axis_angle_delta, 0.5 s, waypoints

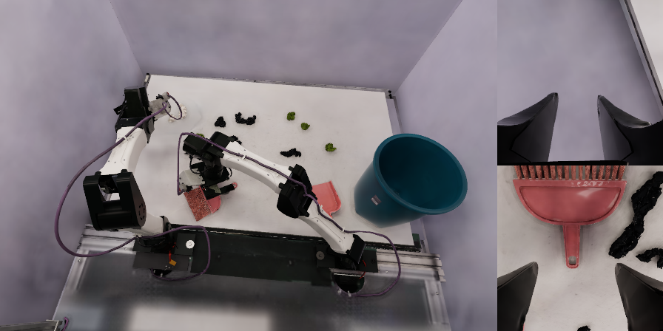R 211 141 75, -11 18 -98, 84 54 1, 82. L 374 481 207, 63 54 -56, -39 -40 -83, 42. Camera -161 19 947, 46 3 -89, 8 -100 1

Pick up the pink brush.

right position: -0.3 -0.2 -0.3; rotation: -0.41 0.91 -0.03 1.3; gripper: 8.2
left position: -4.9 2.0 2.8; rotation: 0.98 0.15 0.13 14.2; gripper: 4.2
